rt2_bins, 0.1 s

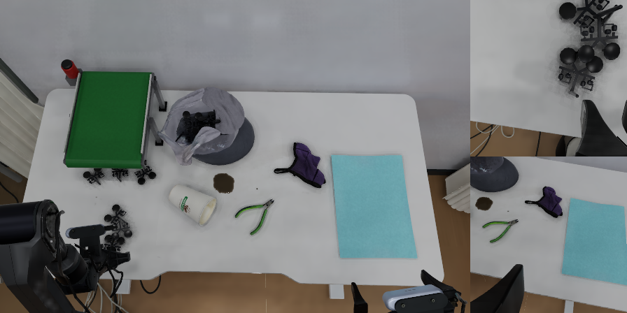R 90 -286 355, 75 9 -66, 16 -99 5, 125. L 183 330 98, 35 7 -93, 14 -99 -2, 27. Camera 43 -4 1116, 37 0 -93, 0 -100 -1

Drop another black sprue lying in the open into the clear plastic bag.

0 128 128 128 128 128 128 0 128 128 128 128 128 128 198
